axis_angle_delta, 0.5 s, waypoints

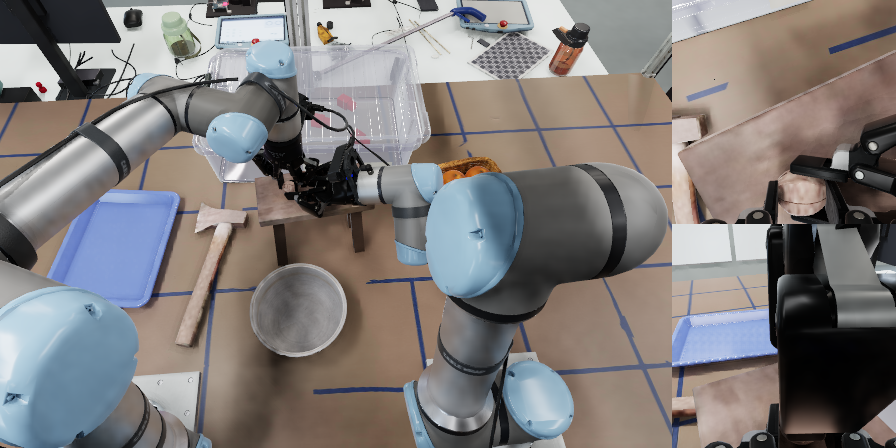R 455 26 209, 28 89 -36, 95 -30 0, 32. L 458 31 227, 0 0 -100, -30 -95 0, 34. Camera -82 -43 935, 52 -3 -85, -6 -100 -1

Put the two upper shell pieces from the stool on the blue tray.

right position: 0.0 0.0 0.0; rotation: 0.44 -0.90 0.02 0.1; gripper: 0.0
left position: 0.3 3.2 4.4; rotation: -0.70 -0.19 -0.69 0.1; gripper: 0.1
